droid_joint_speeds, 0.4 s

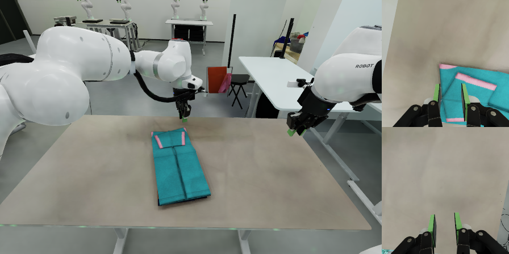R joints 7 -32 -5 -148 1 126 -5, 418 -385 185, 17 4 -98, 16 -99 -1, 34. L joints -21 41 -14 -70 7 111 33, 636 25 83, -2 -5 -100, -90 -43 5, 31. Camera -76 6 578, 79 -3 -61, -1 -100 3

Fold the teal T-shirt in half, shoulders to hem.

[0.00, 0.00, 0.00, 0.00, 0.00, 0.00, 0.00, 0.58, -0.04, 0.04, 0.04, 0.06, 0.07, -0.03, 0.04, 0.62]
